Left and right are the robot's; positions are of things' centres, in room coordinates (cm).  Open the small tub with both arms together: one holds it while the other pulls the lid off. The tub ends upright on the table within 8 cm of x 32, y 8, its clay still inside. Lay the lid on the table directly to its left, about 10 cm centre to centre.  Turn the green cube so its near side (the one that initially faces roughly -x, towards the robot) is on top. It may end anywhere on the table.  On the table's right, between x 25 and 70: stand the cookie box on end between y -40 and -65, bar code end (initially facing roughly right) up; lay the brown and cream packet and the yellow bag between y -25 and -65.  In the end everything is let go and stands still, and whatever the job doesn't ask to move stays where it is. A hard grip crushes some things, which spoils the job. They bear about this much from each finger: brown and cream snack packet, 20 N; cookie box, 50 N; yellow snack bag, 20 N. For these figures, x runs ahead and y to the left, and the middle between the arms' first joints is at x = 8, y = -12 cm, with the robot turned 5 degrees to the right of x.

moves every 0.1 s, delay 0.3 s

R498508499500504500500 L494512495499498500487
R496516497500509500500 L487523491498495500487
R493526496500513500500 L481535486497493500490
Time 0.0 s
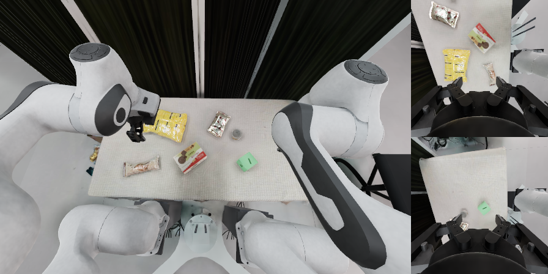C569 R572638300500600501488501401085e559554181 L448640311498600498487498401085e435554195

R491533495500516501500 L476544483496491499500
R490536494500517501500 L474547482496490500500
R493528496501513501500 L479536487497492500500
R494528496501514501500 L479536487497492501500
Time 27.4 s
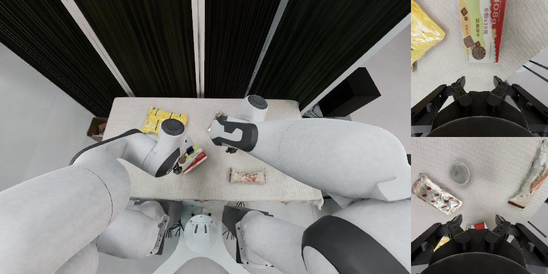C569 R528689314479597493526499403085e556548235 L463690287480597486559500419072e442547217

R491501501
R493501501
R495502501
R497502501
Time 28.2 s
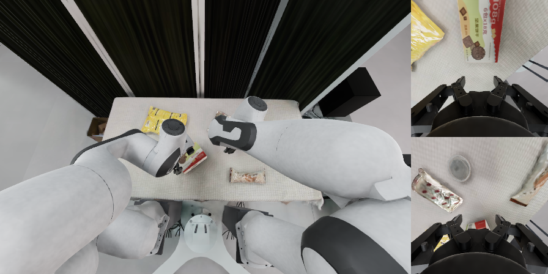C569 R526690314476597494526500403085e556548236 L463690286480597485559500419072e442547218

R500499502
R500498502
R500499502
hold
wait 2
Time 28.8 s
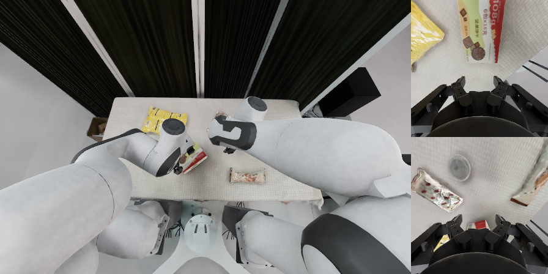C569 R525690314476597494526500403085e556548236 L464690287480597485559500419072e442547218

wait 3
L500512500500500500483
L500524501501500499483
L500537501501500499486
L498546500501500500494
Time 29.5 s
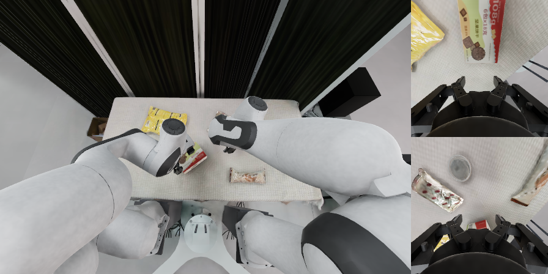C569 R526690314476597494525500403085e556548236 L464690287481597486559500419069e442546220

L503540504501500500500
L510530509501501499500
L516518517502505496500
L518509525504509494500
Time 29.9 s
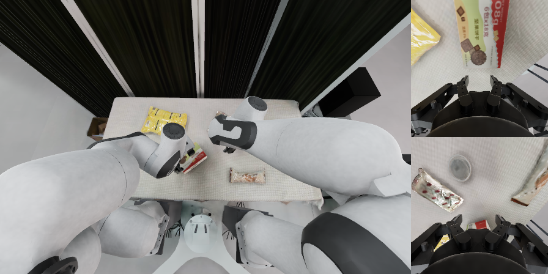C569 R526690314476597494525500403085e556548236 L464700287482598488558500418055e445546230

L519505528506512492500
L519503529508515489500
L517503527508516487500
L515504523507515486500
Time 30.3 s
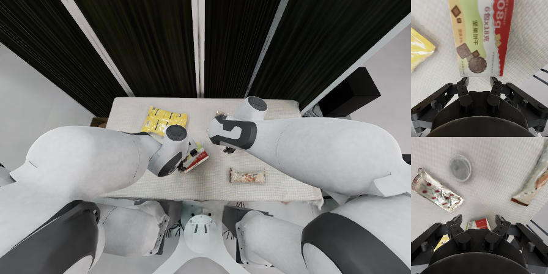C569 R526690314476597494525500403085e556548236 L470704292487599491552499415054e447547241

L511504518506512488500
L510504513505510489500
L510503510505509490500
L510503509505509491500
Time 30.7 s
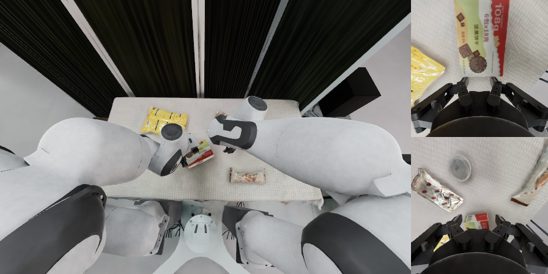C569 R525690314476597494525500403085e556548236 L475704299501600499540499408054e448548245

L511502509505508492500
L510502508504507494500
L511502509503507494500
L511502510503507493500
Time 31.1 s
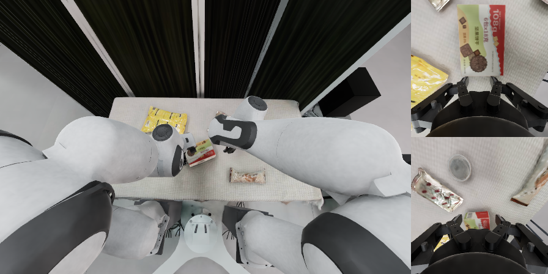C569 R525690314476597494525500403085e556548236 L477705301511599503533499406054e450548247

L509502510503506494500
L507502508502504496500
L504501506501503498500
L502501505
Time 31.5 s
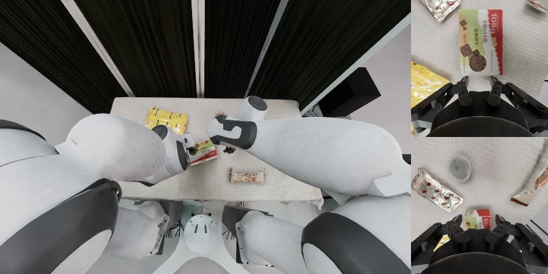C569 R525690314476597494525500403085e556548236 L479705303518598505528499404054e452549249

L501500504
L501500504
L501500503
L501500502
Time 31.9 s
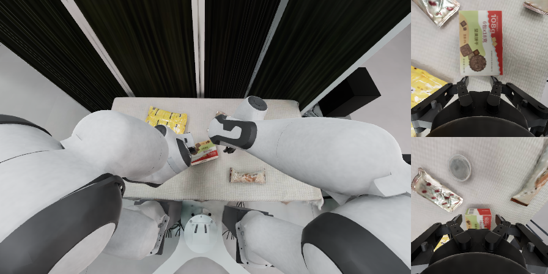C569 R525690314476597494525500403085e556548236 L480706304520598505526500403054e452550251

hold
hold
hold
hold
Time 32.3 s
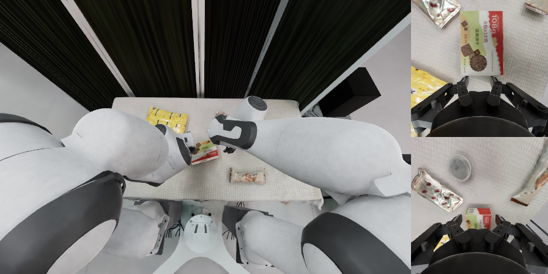C569 R525690314476597494526500403085e556548236 L480706304520598505525500403054e452550251

R501510500500500499470
R501521500500499500470
R500532501500500500474
R500539502500501500483
R499536502500502500492
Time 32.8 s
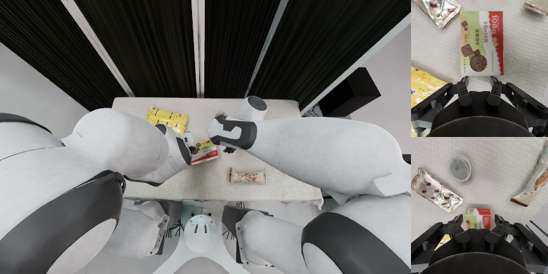C569 R526691314477597493527500404072e557549239 L480706305520598505525500403054e452550251

R497533501
R495527502500503500500
R495521503501503500500
R491514503501503500500 L501499497
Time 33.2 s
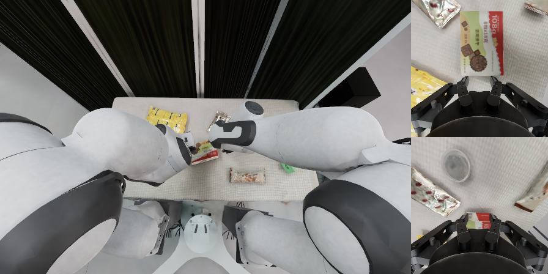C569 R526700314477597492529499404055e560551247 L480706305520598505525500403054e452550251

R489509502501504500500 L503499495
R488506501501504499500 L504498493
R490504501501503499500 L503498494
R490503501501503499500 L505498496
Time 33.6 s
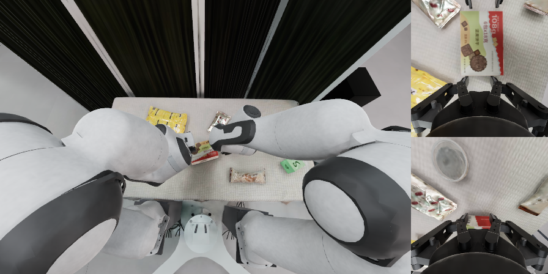C569 R525704313476597492529499404055e562553252 L481706304520598505526499403054e452550251

R490503501501503499500 L506498497
R488503500501503499500 L508498498
R488504500501503499500 L509498499
R489504500501503499500 L508498499
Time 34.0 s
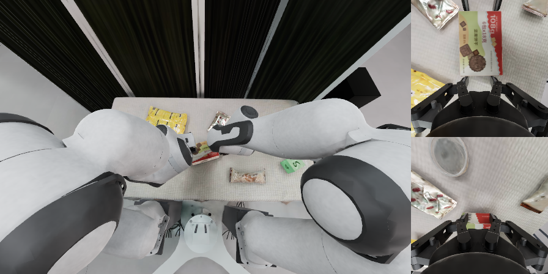C569 R523704313476597492529499404055e562554253 L482706304521598505525499403054e452550251

R490504500501503499500 L508498499
R490504500 L508498499
R490504500 L508498499
R491504500 L508498499
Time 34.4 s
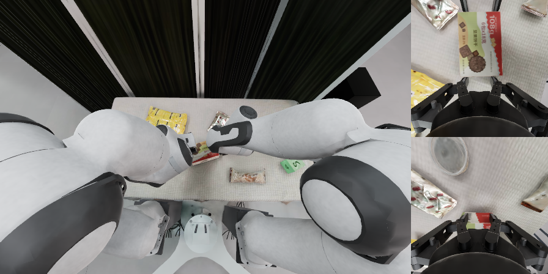C569 R522704313477597492528499404055e561554253 L482706303521598505525499403054e452550251

R491503499 L508498499
R491503499 L508498499
R491503498 L508498499
R491503498 L508498499
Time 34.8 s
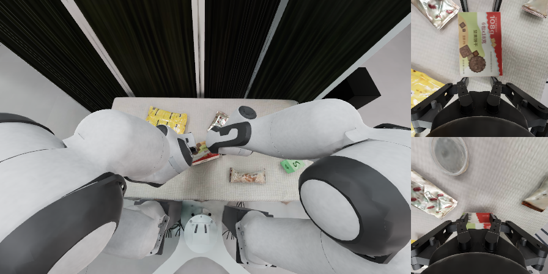C569 R522704313477597493527500404055e561554253 L482706303520598505527499404054e452550251

R491503498 L508498499
R491503498 L508498499
R491503498 L508498499
R492503498 L508498499
R492503498 L508498499
R492503498 L508498499
R497491498 L514491499
R503479497 L520483499
R515471496501503499500 L533480499501503500500
R525464494501503499500 L543478498502503499500
R532462492501503498500 L550479496501504498500
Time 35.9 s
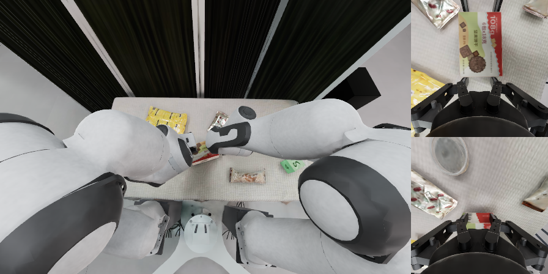C569 R523704314478597493527500404055e561553251 L483705304519598504527499404054e452550250

R523470492 L542483496500503498500
R525474491 L545488497500504498500
R528477491501502500500 L548491498500504498500
R535478491501503500500 L555494499500504498500
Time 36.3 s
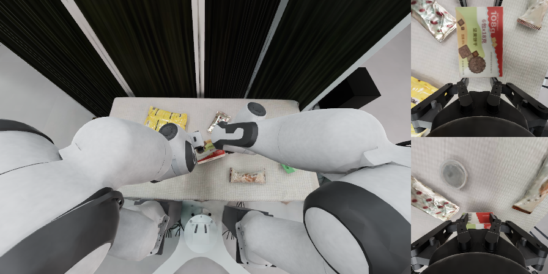C569 R532696314480598494524499403055e559550242 L492701304519598505525500403054e453549247

R528483492 L548496499500503498500
R529483492500503500500 L550499500500503498500
R530482492 L552501501500504498500
R534481492500503500500 L558501502500504498500
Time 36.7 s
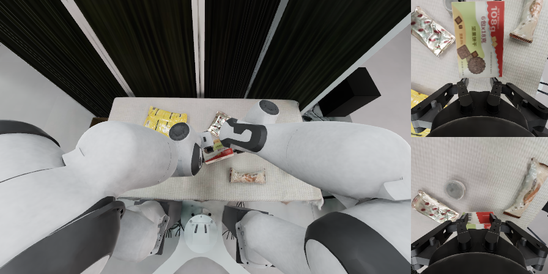C569 R543691312482598496522500402055e557547233 L503699303520598505522500403054e454549247

R526484493 L550501503501503498500
R527484493501502500500 L551502504501503498500
R527484492500502500500 L553502505501504498500
R532483491500502499500 L559501506502504498500
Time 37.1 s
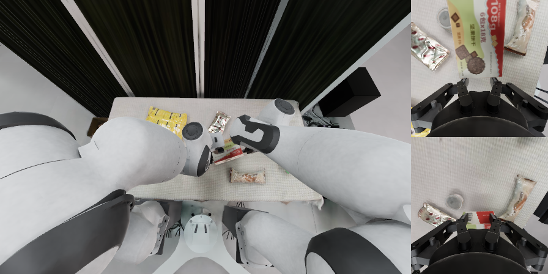C569 R554687311483599497518500402055e556547228 L514700302521598503520499402054e457551251

R525486492 L551500506502503498500
R525487492 L553501506502503498500
R526488491500501500500 L554501506502504498500
R530487490499502499500 L559500507502504498500
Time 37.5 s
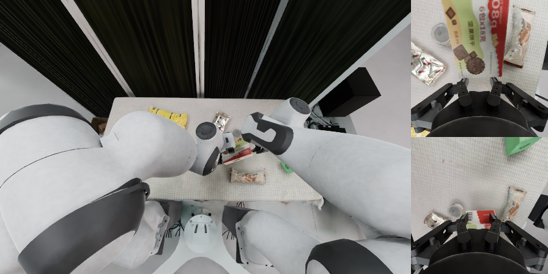C569 R564684311485599498516500401055e556546224 L526701302522598503517499402054e461553255

R523490491 L551499507502503498500
R523490491 L552499507501503498500
R524490492499501500500 L554498508501503498500
R528489493499502500500 L559498509502504498500
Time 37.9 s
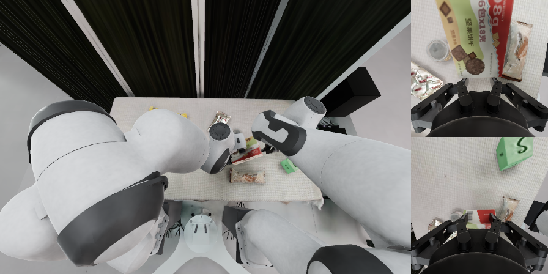C569 R574680309487599499513501401055e555546221 L538702302523597502515499401054e467556258

R521491494 L550496509502503498500
R522491494 L552497508502503498500
R523491493499501501500 L554497509502503498500
R527491493499501501500 L559497509503504498500
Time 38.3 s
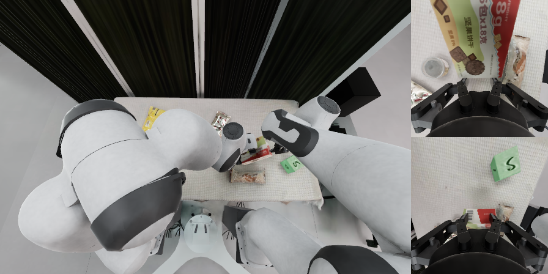C569 R584678308490599500511501401055e555546220 L550703302523597501512498401054e473560260

R520493493 L550496509503503499500
R519497494499501501500 L549500509503503499500
R518500494 L545502510502503498500
R517502494499501501500 L543504510502503498500
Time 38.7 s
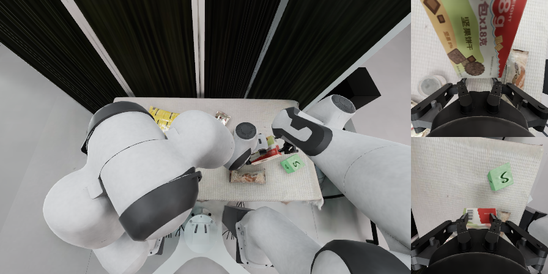C569 R593675308491600500509501400055e556546220 L562705302524597500510498400054e479564262

R516504495 L540503511503502498500
R514505495499501501500 L535502511503502499500
R510505496 L526499510503501499500
R507507497 L519500510
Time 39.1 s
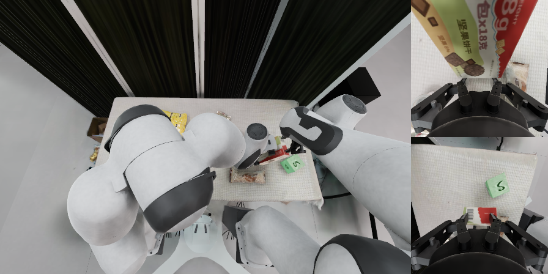C569 R598674307493600500507501400055e557546220 L571708302525597499507498400054e485569263

R505509497 L513501511
R504510498 L510502511
R505510498 L509502511
R506510498 L508503511503500499500
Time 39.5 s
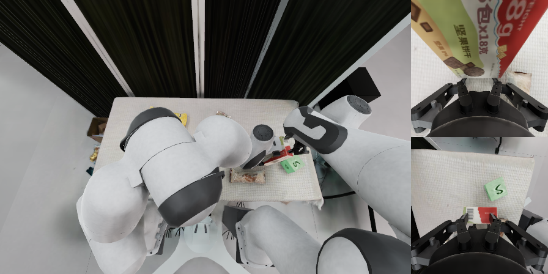C569 R601675307493600500506500400055e558546221 L576710302525597499506497400054e488572264

R506511498 L507505511503500499500
R505511499 L507505511503500499500
R505510499 L506505511503500499500
R504509499 L506504511503500499500
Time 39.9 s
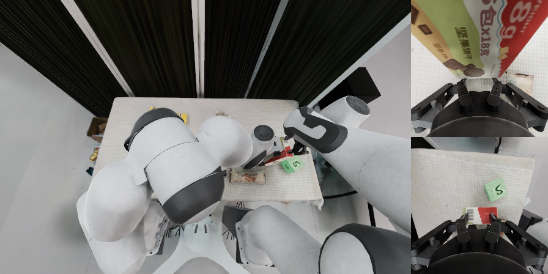C569 R601676306493600499505500400055e559546222 L577711302525597499506497400054e489573265

R503509499 L506504511503500500500
R503508499 L506504511503500500500
R502508499 L506504511503500500500
R502508499 L505504510
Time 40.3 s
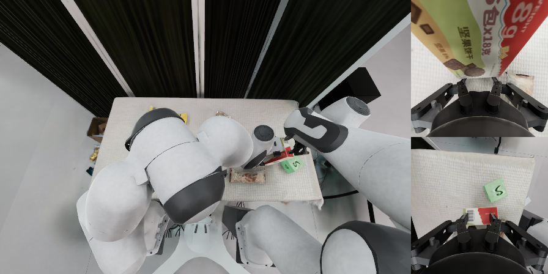C569 R602676306493600499505500400055e559546222 L578712302525597499506497400054e489574265

R502508498 L505504510
R501508498 L505504510
R501508498 L504504510
R501508498 L504504509
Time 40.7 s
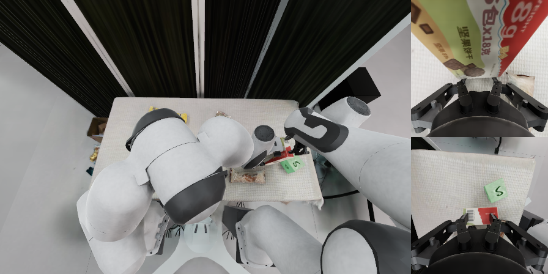C569 R602677307493600500506500400055e559546222 L578712302525597499506498400054e489574265

R500508498 L504504509
R500508498 L504504509
R500508498 L504504509
R500508498 L504504509
R500508498 L504504509
R500508498 L504504509
R500509498 L491502505502500499525
R500511498 L478499501502500499525
R500511497 L473485500503499498522
R499510497 L469469499502498498514
R498510497 L467455498502498497506
R492507497499500500500 L468444499502497497500
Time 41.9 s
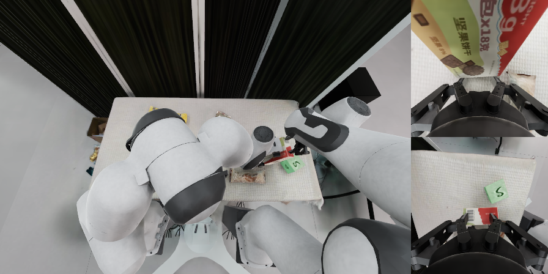C569 R603677307493600500506501400055e560546223 L576713302526597500507499400074e488573264

R488505496 L468439498501496496500
R483503495499500499500 L468440498501496497500
R483503495 L471455496500497498500
R478503494 L467461504500497498500
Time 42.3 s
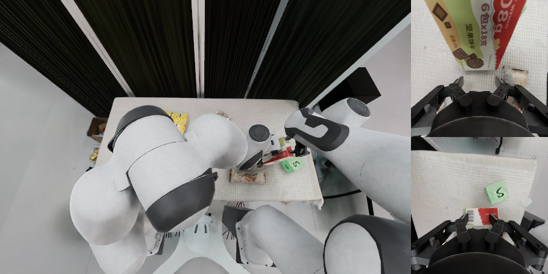C569 R603678307493600500506501400055e560546223 L573701302529596503509500400080e482566262

R476502493499501498500 L464464511500496498500
R474502491 L461464518500496497500
R473501491500502497500 L459473527501496497500
R475500491500502497500 L458483533501496497500
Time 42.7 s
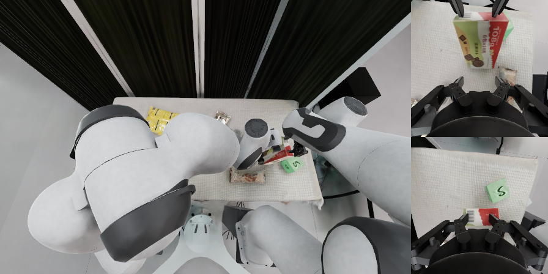C569 R600678308493600500508500400055e559546223 L569689304533594505514500401080e474559257

R477499491501502497500 L458493536500497498500
R484498491501503497500 L467499525
R485498491501503497500 L470503526500498499500
R484498492501503497500 L473505528500498498500
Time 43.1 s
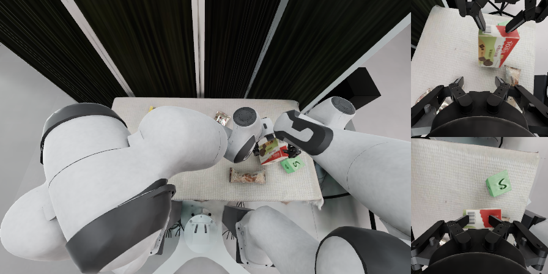C569 R594678307495600499509499400055e557546222 L562682314537593508520500402080e468556256

R482498491501503497500 L472508534500498497500
R486498492501503498500 L477507528
R484499492502503498500 L480508529501499497500
R482500492502503497500 L483508528501499497500
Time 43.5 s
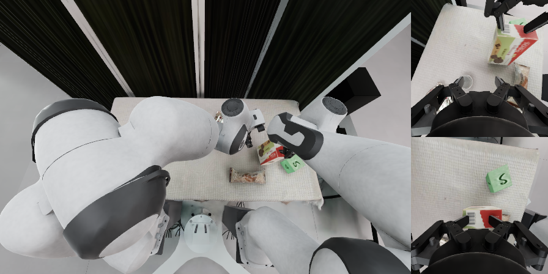C569 R589679307497600498509499400055e555546220 L555683323538592509523500403080e466556259

R486492492502504498500 L488506521
R490484493502504498500 L492504514
R495476493502504499500 L495502508
R498470492501503499500 L496501504
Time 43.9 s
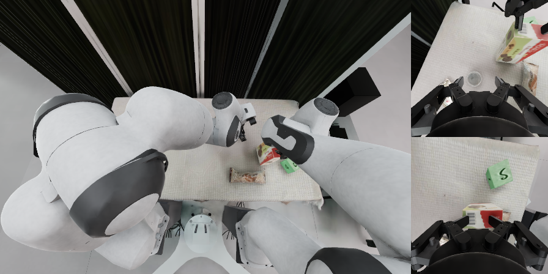C569 R585679307499600498509499400055e553546218 L550685331540591509525499403080e464557263

R498467492500503500500 L496500503
R498467492500503500500 L494500503
R498468494501503501500 L494501503
R498473495501503501500 L494501502
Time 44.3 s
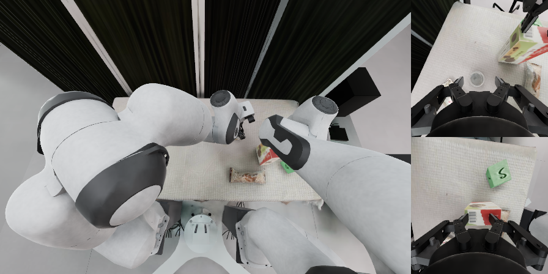C569 R584674306500600499509499400055e550547214 L550685332541591509525499403080e464558265

R497476495501503501500 L496501500
R496479495501503501500 L498501498
R496480495501503502500 L499500497
R496480495500503502500 L499500497
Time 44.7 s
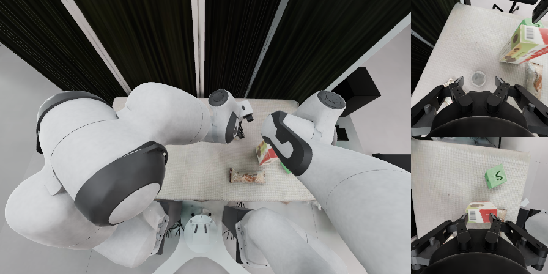C569 R585668306501600500509499400055e548548210 L549685334541591510525499403080e464558265

R496480495500503502500 L499500498
R496480495501503502500
R497483495
R496485494
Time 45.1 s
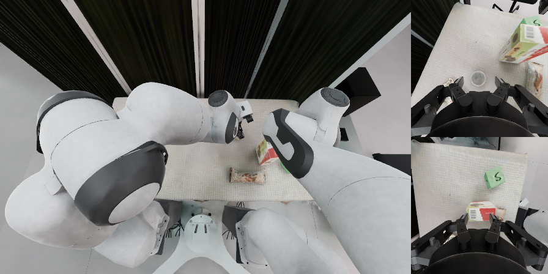C569 R585665306501600499508499400055e547548208 L549686333541591510524499403080e464558265

R496488494
R496489495
R496490495
R496490495
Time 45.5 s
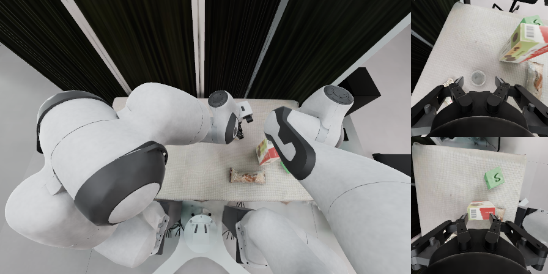C569 R585664306501600500508500400055e546548206 L549686333541591510524500403080e464558265

R496491496
R497493497
R498496498
hold
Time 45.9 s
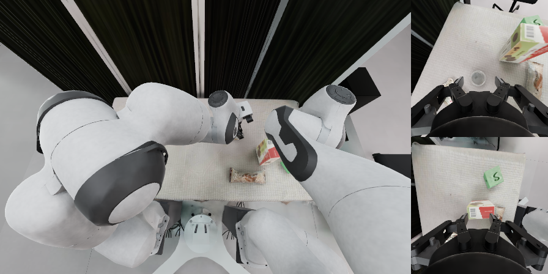C569 R584662305500600500506500400055e545549205 L549686333541591510524500403080e464558265

R500502499
R501503499
R501504499
R501503499
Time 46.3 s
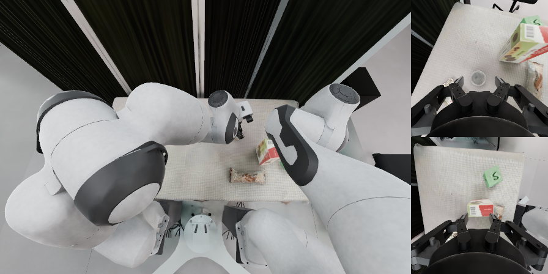C569 R584660305500600501506501400055e544549203 L549686333541591510524500403080e464558265

R501503500
hold
hold
R501501502
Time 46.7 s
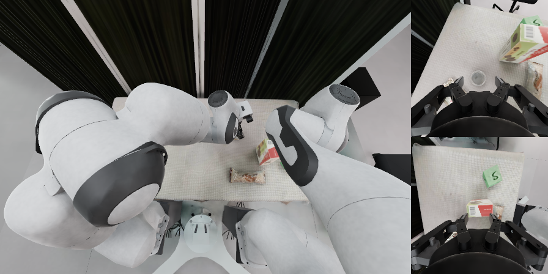C569 R584661304499600500506500400055e544549203 L549686333541591510524500403080e464558265

R501501502
R498502516499498504530 L500512502
R495503530498497509530 L501525505
R492504544498496513527 L501533506
R490505552497495517518 L503539507
R490506556496494519510 L504541507
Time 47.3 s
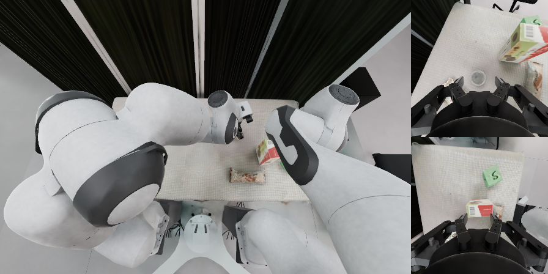C569 R583661306498600500506500400067e547548206 L548686333541591510525499403080e464559266

R493505543496494515500 L507531507
R492506544496494516500 L509527508
R490506545496493518500 L510524509
R488505546497493519500 L509523509
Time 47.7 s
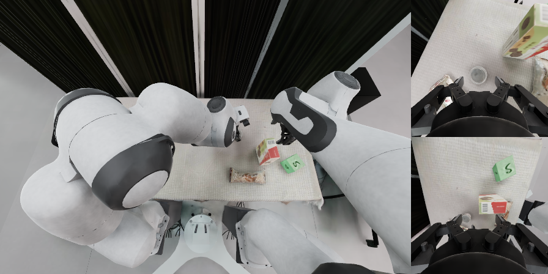C569 R581663319484599498508500400085e556546219 L546696332539591510526500403080e466562270

R486512546496492521500 L508524509
R484520545496492523500 L508525509
R487519536497492520500 L508521509
R486527528497492519500 L509515509
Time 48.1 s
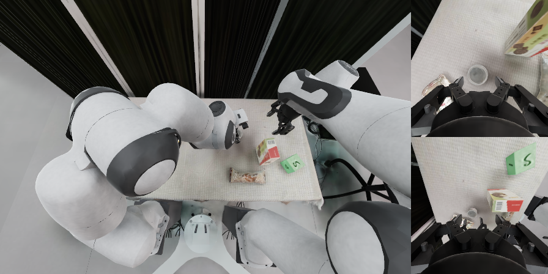C569 R578665330469595495511498401085e566548234 L547701332539591510526500403080e468565274

R485532519498492520500 L509510509
R484532514498493519500 L509506508
R484535509498493520500 L508505508
R485537506499493520500 L507505507
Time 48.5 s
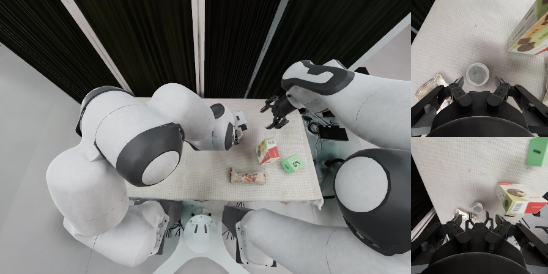C569 R573674338453587490516497401085e575553248 L547705333539592510526500403080e469568277

R485538504499493520500 L506506507
R490525504500495516500 L504505505
R489525505501496512500 L503504503
R488526505502497509500 L502501500
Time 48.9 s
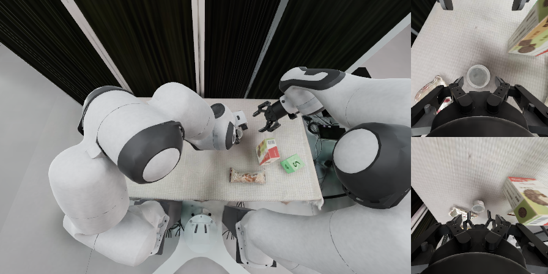C569 R568687338439578484521497402085e582560259 L548706334540591510525500403080e469569278

R485528505503497507500
R481530504503497505500 L500498498
R478528504503498504500 L499498499
R480521505504498503500 L498498499
